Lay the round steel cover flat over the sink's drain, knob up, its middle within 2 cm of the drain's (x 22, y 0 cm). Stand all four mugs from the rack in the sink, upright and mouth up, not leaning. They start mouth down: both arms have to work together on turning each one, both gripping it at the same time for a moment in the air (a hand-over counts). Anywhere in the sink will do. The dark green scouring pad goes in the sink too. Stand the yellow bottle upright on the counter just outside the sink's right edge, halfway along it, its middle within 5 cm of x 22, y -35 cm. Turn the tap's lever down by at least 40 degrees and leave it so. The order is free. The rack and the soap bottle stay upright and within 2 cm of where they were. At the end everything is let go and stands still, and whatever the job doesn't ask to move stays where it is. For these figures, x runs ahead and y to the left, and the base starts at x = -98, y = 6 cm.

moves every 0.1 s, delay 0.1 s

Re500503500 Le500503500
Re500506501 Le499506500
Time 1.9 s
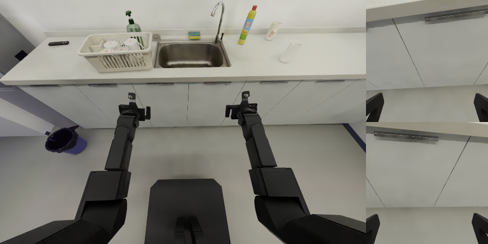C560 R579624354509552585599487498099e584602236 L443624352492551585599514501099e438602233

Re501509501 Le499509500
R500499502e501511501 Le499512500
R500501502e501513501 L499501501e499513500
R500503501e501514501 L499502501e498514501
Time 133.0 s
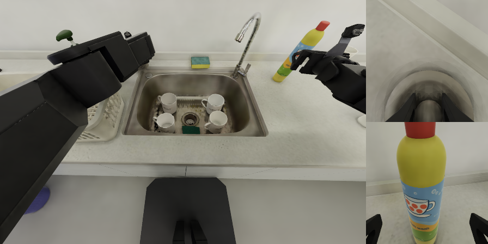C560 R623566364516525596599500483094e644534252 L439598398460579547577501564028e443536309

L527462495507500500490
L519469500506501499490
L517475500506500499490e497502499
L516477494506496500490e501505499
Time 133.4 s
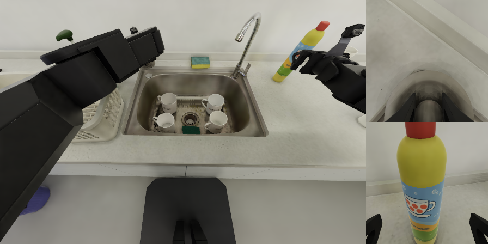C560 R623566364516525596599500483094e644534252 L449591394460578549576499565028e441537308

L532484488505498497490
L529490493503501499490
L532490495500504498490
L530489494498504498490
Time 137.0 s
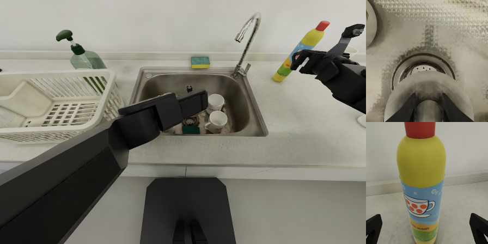C560 R623566364516525596599500483094e644534252 L514645351493596525596500527028e467568297

L496509504
L496505509504499501490
L495507506503499501490
L494509503
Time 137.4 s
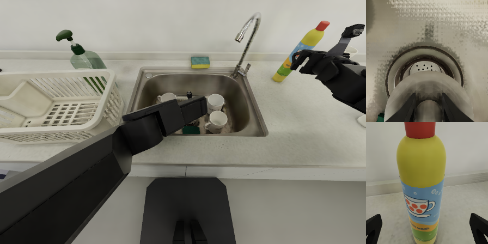C560 R623566364516525596599500483094e644534252 L514651348494597525596499527028e468572294

L495506505
L496502508
L497501508
L495502507
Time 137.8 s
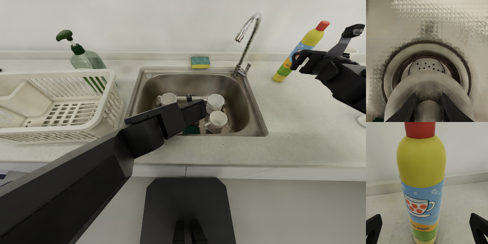C560 R623566364516525596599500483094e644534252 L514655347494597525596499527028e469574292

L495503506
L495501507
L496498508
L496495510
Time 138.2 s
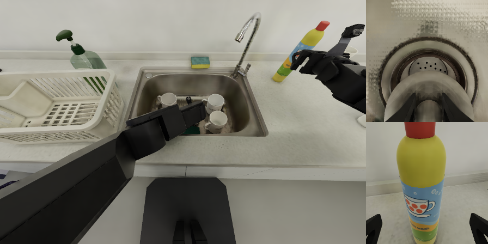C560 R623566364516525596599500483094e644534252 L513658346493597525596500527028e470575292

L496494510
L496494510
L496494510
L497495509
L498496507
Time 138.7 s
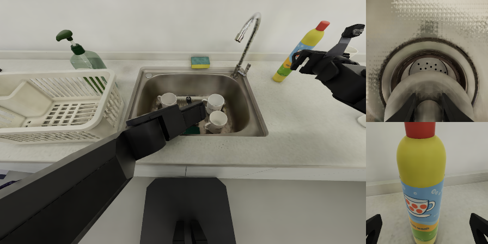C560 R623566364516525596599500483094e644534252 L513658346493597525596500527028e470575292

L498496506
L500495506
L500497504
L500499502
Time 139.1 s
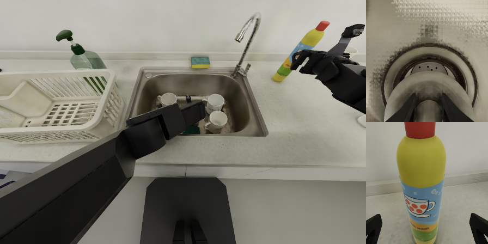C560 R623566364516525596599500483094e644534252 L513657348492596526596500528028e470574292

hold
hold
R500501514 L499502505
R501502527 L498504510
R504499536 L496506510
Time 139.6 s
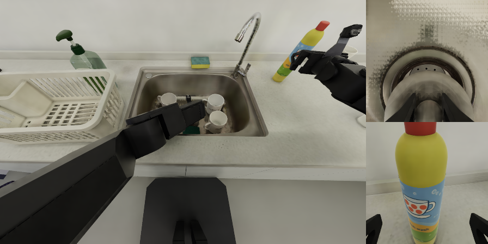C560 R623566367516525595599500484094e643535253 L513657349493596527596499527028e471574292

R507500534 L496507506
R509500520 L497505506
R500500500500500500500 L500500500500500500490 B500500500
R500500500500500500500 L500500500500500500490
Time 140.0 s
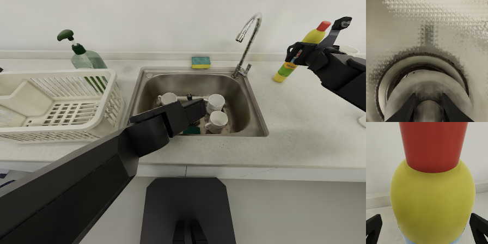C560 R624566377516525596599501483094e640538261 L514656350494596526596499527028e473572293

R498501502 L504504502501502498490
R501500502 L496505500
R502499500 L497504499
L497504498
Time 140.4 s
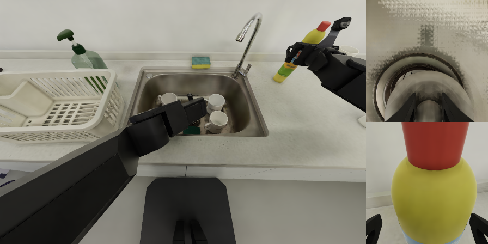C560 R624566377516525596599501483094e640539261 L515656351495596527597498526028e473572293

L498503498
L499503498
L499503498
L499503498
L499503498
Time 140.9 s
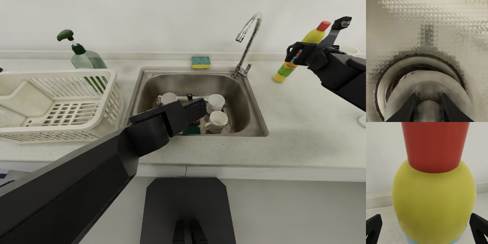C560 R623566377516524596599501484094e640538261 L515656351495596527597498526028e473572293

L499502499
R503500500 L497502501500503501490
R505500499 L495502502500507502490
R506500499 L493502503500506502490
R506501499500501500460 L489502505501506503490
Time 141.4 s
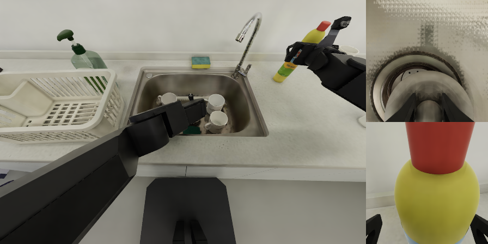C560 R623566377515525596599501485094e640538261 L516656351496596527598498521028e473572293

R506500498500501500460 L486503507501508503490
R505501498500501500460 L487503505501505503490
R504501499500501500480 L489503504502502502490
R502501499500500500492 L489503504502500502490
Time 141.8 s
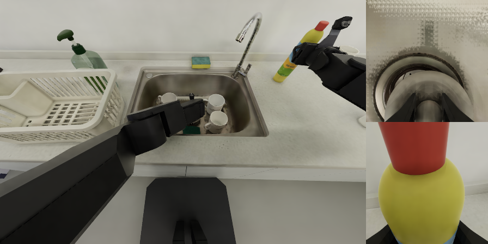C560 R624566377515525596599501484048e640538261 L516656351497597526599499514028e472571294

R502501499500500500493 L488503505
R502501499500500500493 L488502506
R502501499500501500493 L489502505
R502500499 L489502505
L489502505
L489502505
L489503505
L489502505
L489502505
L489502505
L489503504
L489503504
L489502505
L489502505
R497488494 L493498502
R492475489 L497495499
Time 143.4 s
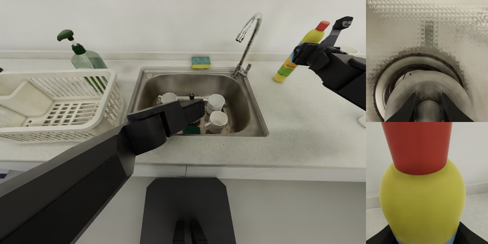C560 R625566376516525595599501483047e640538260 L516656351497596526599499515028e472571294

R482476480 L497496500
R472480475503497501490 L498498502
R466488472503496501490 L494499504
R474490483503496501504 L493500503
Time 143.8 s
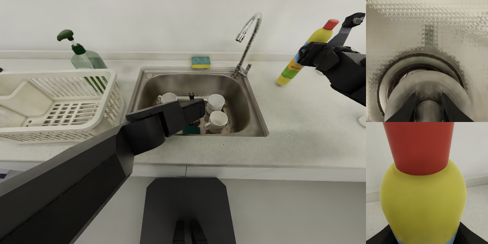C560 R622563367519528594598500481047e643534255 L515655351496596528599500515028e471571294

R476487483503496501500 L492500504
R478485478504499500500 L492500505
R475488475503498500500 L492499505
R475488483503496501500 L491499505
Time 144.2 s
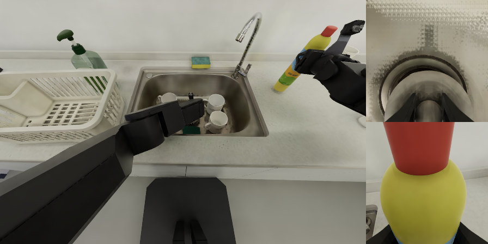C560 R615563358518528594598500481047e644534252 L514655351496596527599500515028e470571294

R480493488504497501500e501506494 L493499505
R487497490504499501500e500508495 L495499505
R489499492503499500500 L495499505
R487495496503498500500 L495500504
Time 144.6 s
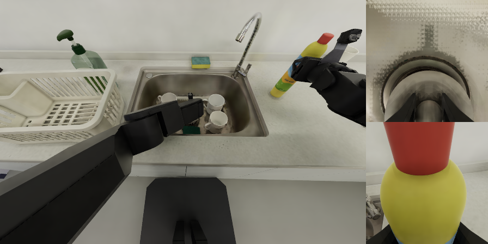C560 R611566351517528594598500482047e645535249 L514655352496596527599500515028e470571294

R489493499504498500500 L495500504
R491495501504498500500 L495500504
R493498502503498500500 L496501503
R493501502503498501500 L497501503
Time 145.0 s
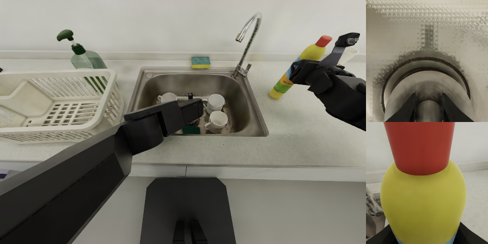C560 R609566350517527595598500482047e645535249 L514655352496596528599500514028e470571294

R495503502 L497502502
R496505502 L497503502
R496505501 L497502501
R496504501 L498501501
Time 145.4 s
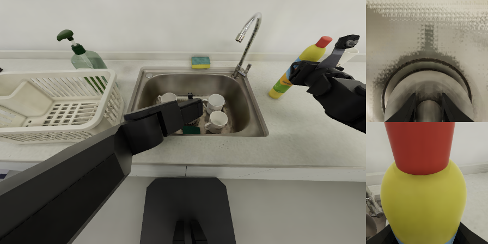C560 R609566350516524596599501483047e645536248 L513656352496596528599500514028e470571294

R496504501 L500501501
R496504501
R496504502
R496504502
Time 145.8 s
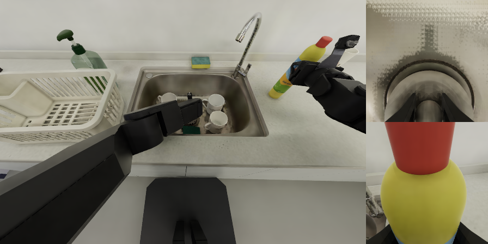C560 R609566350516524596599501483047e645536248 L512656352496596528599500514028e470571294

R496503501
R496503501
R497503501
R497503500
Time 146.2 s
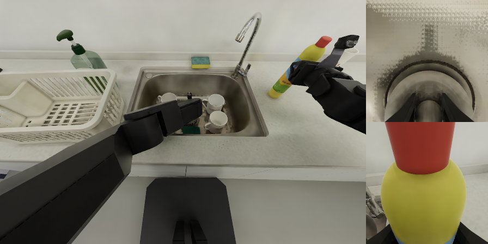C560 R609566350516524596599501483047e645536248 L512656352495596528599501514028e470571294

R498503500
R499502500
R499502500
hold
hold
hold
R499502500
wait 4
R500501500499500500540 L500501500500500500514
R500501500499500500540 L500501500500500500507
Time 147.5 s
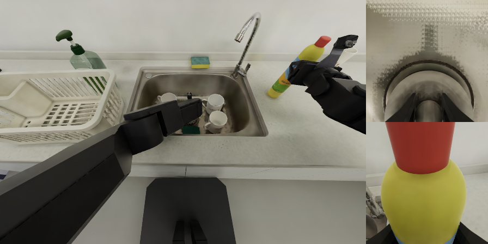C560 R608566350515524596599502484052e645537249 L512656352495596528599501514028e470571294

R502498500501501499532 L500501499500500500506
R504496500501501499512 L501501499
R502496500
R503496500
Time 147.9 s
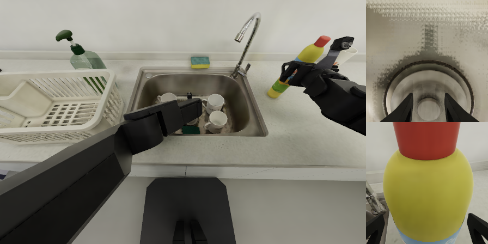C560 R607568350515526596599502484089e644537249 L512656353495596528599501514034e470571294

R502497500
R501498500
L501501499500501500510
L501501499500501500510
L500501499500500500506
hold
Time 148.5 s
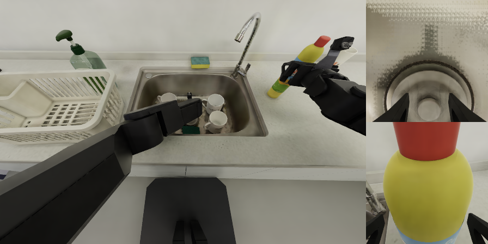C560 R607567350515525596599502484089e644537249 L512656353495596528599501514043e470571294

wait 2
R498500486
R495500471
R492504467
R481508474496499502491 L501489503
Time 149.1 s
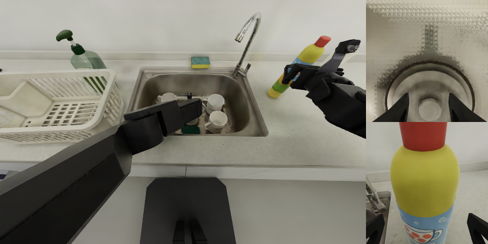C560 R607567344516524596599501483089e645536247 L512656353495596528599501514043e469571295

R471511479494500504491 L501477506
R469511484495498504494 L502474510
R461514493494496505485 L498470519502501500500
R463513499493498505485 L498469519499500500500
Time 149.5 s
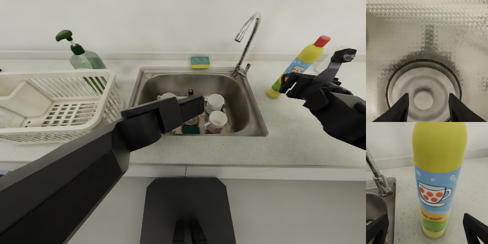C560 R601570336518531593598501481076e644538248 L514649354496596527599500514043e468568297

R457514502493498506492 L499464523
R459515507492498504481 L499462524500499500500
R462512513492498503481e479518537 L499464521
R467510517493499502490e478514537 L499465521499499500500
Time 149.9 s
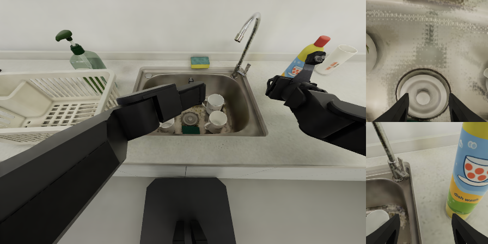C560 R587575338515542589598504481049e638544260 L513636361495597525599501515043e468560301

R479513512494500502500 L500476515
R488508519495499499486 L495474513502498501500
R494504528495500496486 L492472508502497502500
R495501536496501494492 L494463512503499502500
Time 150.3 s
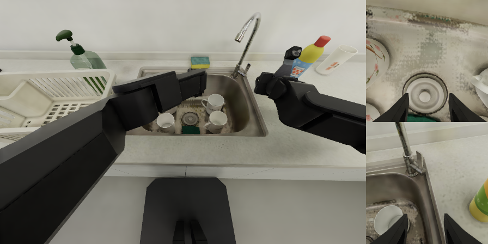C560 R579577344514549586598503482034e631546271 L512626365494597525598502517043e467553305

R492503526497500496500 L495470512503499501500
R495503525497500496487 L489472509504498503500
R498503529496501495487 L485472503504497504500
R498498537496501494493e483495523 L483464506506498505500
